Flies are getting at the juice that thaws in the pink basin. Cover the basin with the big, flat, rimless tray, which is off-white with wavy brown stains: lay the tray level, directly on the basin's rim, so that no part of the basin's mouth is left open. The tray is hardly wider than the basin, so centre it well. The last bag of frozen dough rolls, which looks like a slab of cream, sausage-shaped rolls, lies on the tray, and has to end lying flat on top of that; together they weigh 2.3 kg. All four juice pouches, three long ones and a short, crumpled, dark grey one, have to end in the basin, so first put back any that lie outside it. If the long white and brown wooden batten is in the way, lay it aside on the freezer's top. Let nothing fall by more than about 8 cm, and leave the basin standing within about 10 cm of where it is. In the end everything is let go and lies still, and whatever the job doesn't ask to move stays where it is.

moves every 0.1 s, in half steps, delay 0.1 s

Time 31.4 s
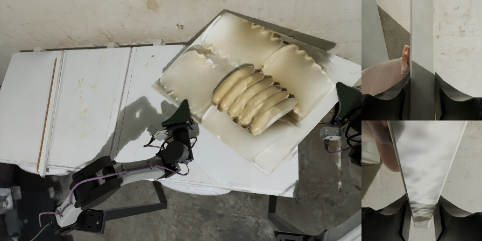C567 R573684332436500577500400500028 L456684332483498598500400498028

R504518495497496503490 L504522493
R502512494 L504522493
R502514494 L504524493
R502514494 L504522493
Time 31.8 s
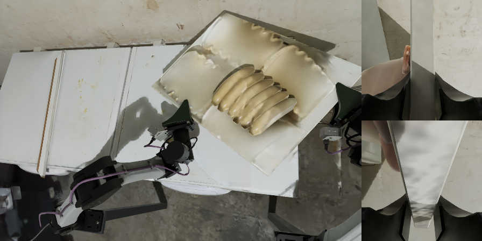C567 R573685332436500577501400500028 L456684332482498598501400498028

R502514494 L504522493
R502514494 L504522493
R502512494 L502522494
R500512492 L502522494
R500512492 L502522494
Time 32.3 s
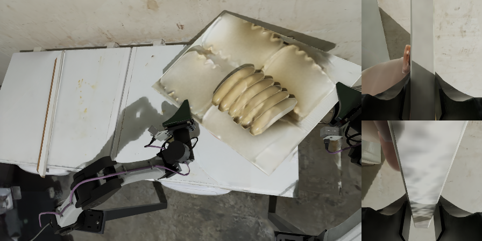C567 R574685332436500577501400500028 L456684332482499598500400499028

R500512492 L502522494
R500512492 L501520496
R500510494 L501520496
R500510494 L501520496
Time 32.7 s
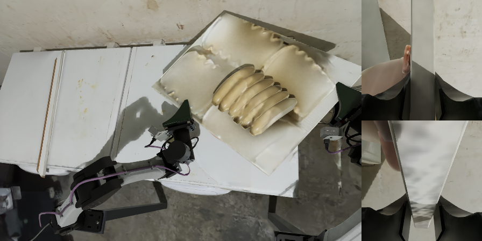C567 R574685332436499576501400500028 L456684332482499598500400499028

R500510494 L499518496
R500510494 L499518496
R500510494 L499518496
R500510494 L499518496
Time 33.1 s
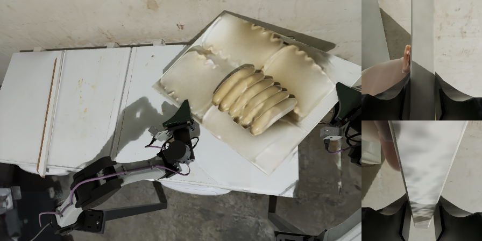C567 R574685332435499576501400500028 L456684332481499598500400499028

R500510494 L499518496
R500510494 L499518496
R500510494 L499518496
R500510494 L499516496
R500510494 L499516496
R500510494 L499518496
R500510494497498503530 L499518496499502504530
R498510493497498503530 L499518496499502504530
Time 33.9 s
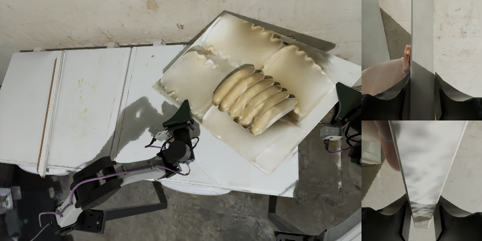C567 R574685332436499576501400499029 L456684332481499598499400499029

R498512493495498503526 L499518498498502506526
R471534494485492510500 L493510509499498510500
R466536497483490510500 L487508517499496512500
R466536497485490510500 L489508516499498510500
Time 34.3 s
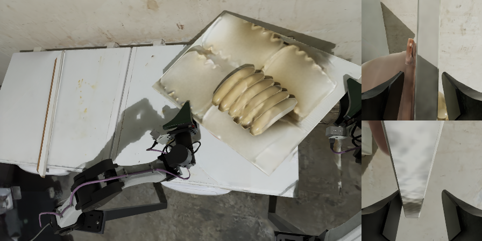C567 R578681332438497579497400494057 L458686329484500599497400499057

R473534494485492510500 L490506514499498510500
R489532487485492510500 L481506493500498506500
R508528477485494510500 L475502470
R525522470490494507500 L472500451
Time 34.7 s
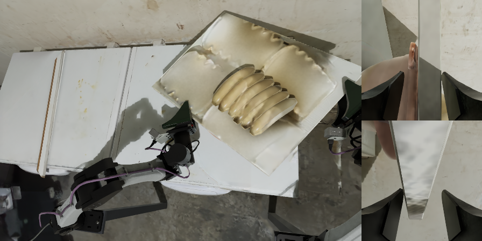C567 R577683331438498578498400496057 L456687330483500599501400500057

R532518467490494506500 L474486445
R532516467492494506500 L475486441
R520516474492492506500 L482486447
R512514479495490505500 L484486452498494501500
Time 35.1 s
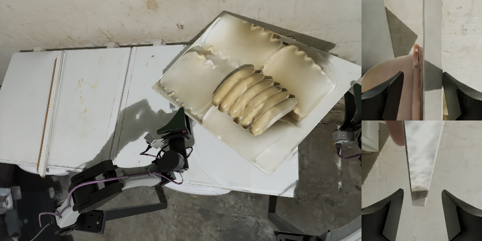C567 R583684328439499579499400498057 L452688325485499599500400499058

R509512482495492505500 L485484456498494501500
R511510484495492505500 L485486458498494501500
R513506485495492505500 L487480465
R513506485495492505500 L489466474502494494500
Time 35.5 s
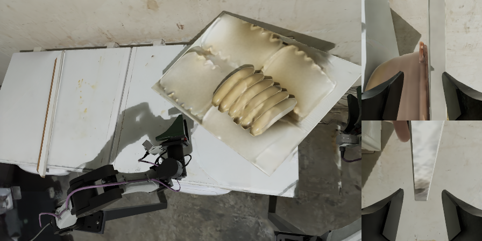C567 R584685326438499579499400498057 L450691320486500599503400500058

R514506487495494505500 L488460476502494492500
R513506489495494505500 L490454476503494490500
R508506492495494505500 L495450480505494489500
R505506495495494505500 L497448487506494487500
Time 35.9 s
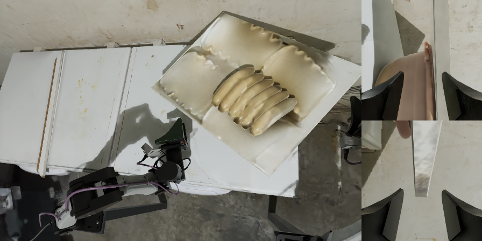C567 R586685324438499578499400498057 L449693317485501599507400502058

R503506497496494505500 L497452489504494487500
R503504497496494505500 L496454491503494488500
R503504497497494503500 L496456491503494488500
R503500497 L498462491503496490500
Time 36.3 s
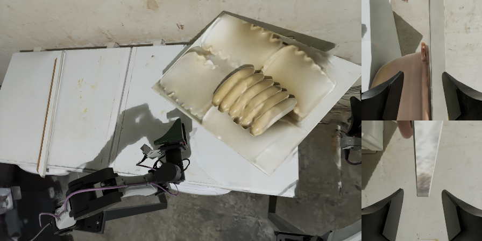C567 R587686324437499578501400500057 L448690316484500599505400501058

L500480494502498494500
L499496498
L498504499
L500504500
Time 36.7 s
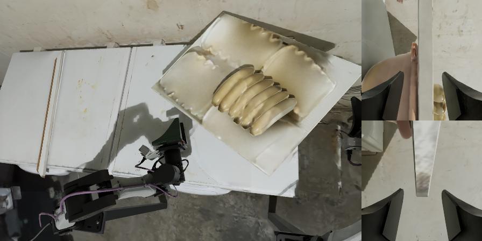C567 R587685324436499577500400499057 L449686316483499599501400499058

hold
hold
hold
hold
hold
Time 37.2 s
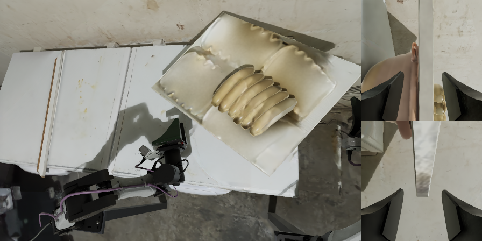C567 R587685324435499576501400500057 L448686315483499598501400499058

hold
hold
hold
hold
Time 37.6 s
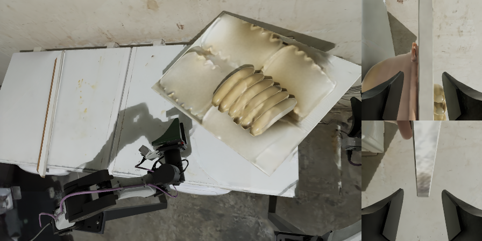C567 R587685324435499576501400500057 L448686315483499598501400499058

hold
hold
hold
hold
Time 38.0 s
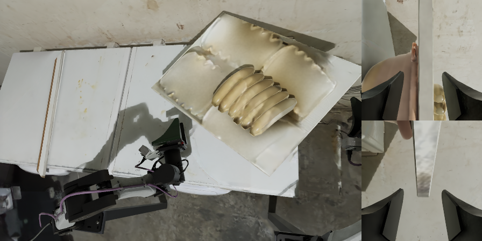C567 R587685324435499576501400500057 L448686315483499598501400499058

hold
hold
hold
hold
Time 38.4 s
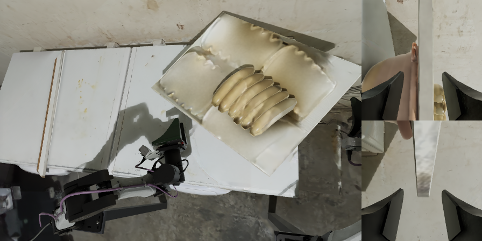C567 R587685324435499576501400500057 L448686315483499598501400499058

hold
hold
hold
hold
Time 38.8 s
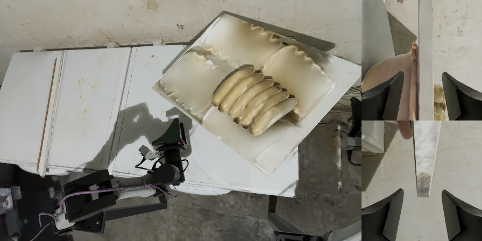C567 R587685324435499576501400500057 L448686315483499598501400499058

done
